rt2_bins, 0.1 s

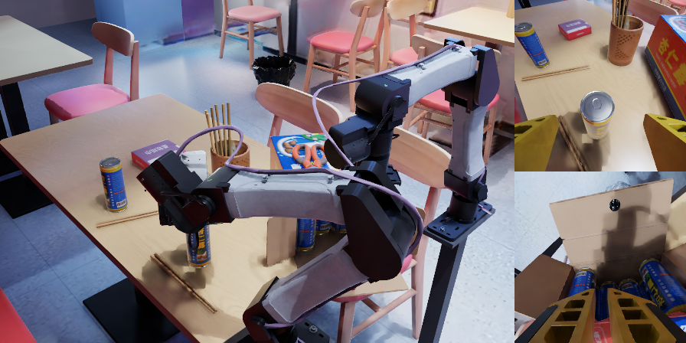R 58 15 155, 4 -6 -100, 67 74 -1, 11. L 264 279 186, 70 -54 -47, -59 -81 5, 76. Camera -406 728 729, 64 -58 -51, -67 -74 0

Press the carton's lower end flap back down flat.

0 128 128 128 128 128 128 227 128 128 128 128 128 128 50
